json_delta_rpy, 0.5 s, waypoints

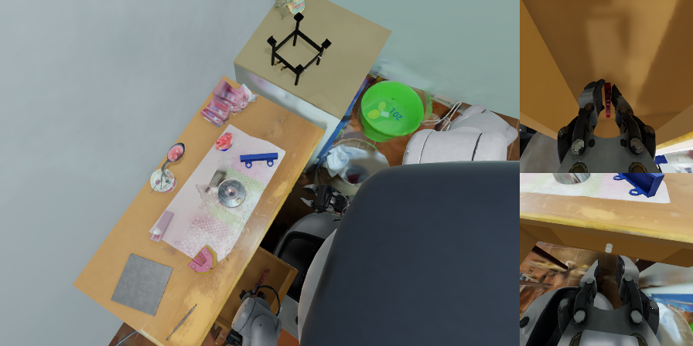R 158 -208 56, 92 10 -38, 11 -99 0, 29. L 173 163 21, 8 -1 -100, 99 -12 8, 11. Camera 228 -7 972, 10 -22 -97, -90 -43 0

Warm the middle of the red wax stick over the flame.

{"right": {"position": {"x": -0.1, "y": 0.3, "z": -0.2}, "grip": 0.25}, "left": {"position": {"x": 1.3, "y": -0.9, "z": 42.7}, "rotation": {"roll": 0.0, "pitch": 0.0, "yaw": 0.1}, "grip": 0.00}}
